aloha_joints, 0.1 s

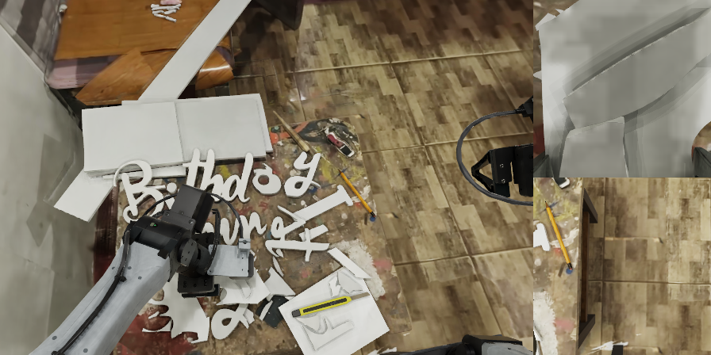R joints -12 77 99 -84 -7 -11, 277 -352 312, 48 1 -88, 0 -100 -1, 98. L joints -29 95 65 -55 13 69, 249 131 78, -3 -24 -97, -99 14 0, 66. Camera 91 54 800, 43 -7 -90, -17 -99 0
[-0.505, 1.652, 1.132, -0.964, 0.230, 1.201, 0.67, -0.218, 1.349, 1.723, -1.460, -0.118, -0.188, 1.00]

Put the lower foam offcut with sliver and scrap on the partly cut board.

[-0.421, 1.511, 1.023, -0.964, 0.251, 1.213, 0.63, -0.218, 1.349, 1.723, -1.460, -0.118, -0.188, 1.00]
